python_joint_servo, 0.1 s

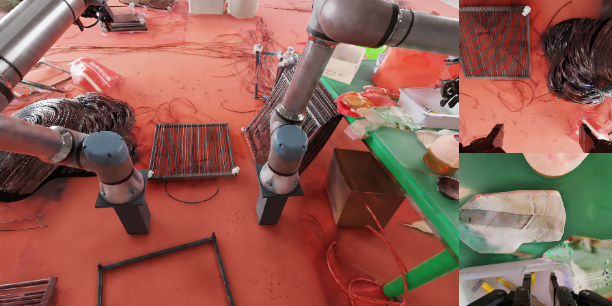R joints -12 -83 87 -97 -79 -83, 69 -882 615, 18 -10 -98, 31 95 -4, 24. L joints 71 -126 111 -103 -81 -15, 376 355 734, 50 -1 -87, 1 100 0, 87. Camera -571 2 1057, 69 -11 -71, -11 -99 6
right.servo_j([-0.202, -1.457, 1.516, -1.687, -1.381, -1.444])
right.gripper.move(0.024)
left.servo_j([1.246, -2.201, 1.936, -1.795, -1.419, -0.264])
left.gripper.move(0.087)

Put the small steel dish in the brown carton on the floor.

right.servo_j([-0.430, -1.572, 1.530, -1.531, -1.203, -1.848])
